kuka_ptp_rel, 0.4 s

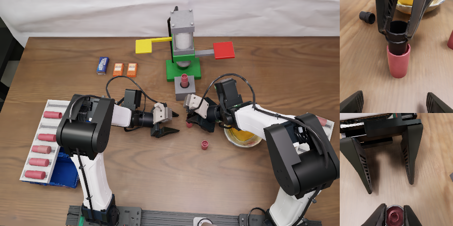R joints 23 109 56 -4 -41 -46, 338 7 68, 14 76 -64, 99 -17 1, 19. L joints -7 122 50 6 63 63, 336 60 23, 9 -91 -41, -100 -9 0, 58. Camera -6 -4 856, 41 10 -90, 6 -100 -8

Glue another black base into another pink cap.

R: PTP_REL {A1 -0.10, A2 0.43, A3 -0.30, A4 0.58, A5 -0.28, A6 -0.04}
R: GRIP(12.5)
L: GRIP(58.3)
